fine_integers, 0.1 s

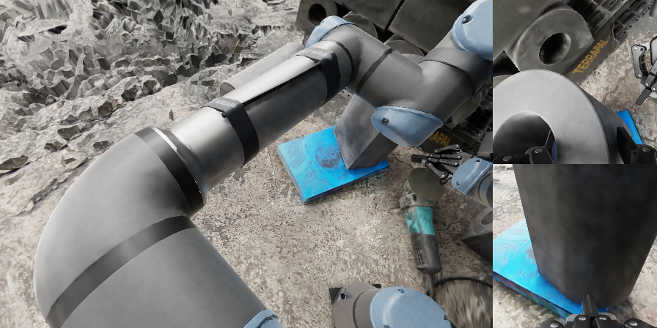R 365 -507 143, 56 60 -57, 73 -68 0, 1. L 422 -440 312, 33 -43 -84, -93 -2 -35, 58. Camera 67 11 755, 45 -7 -89, -8 -100 4
36514,-50716,14265,-22933,-9936,-11935,108,42238,-44011,31152,20207,-21612,8651,5822

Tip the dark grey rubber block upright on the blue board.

36521,-50722,14271,-22929,-9947,-11932,151,42243,-43621,30945,20319,-21629,8842,1827
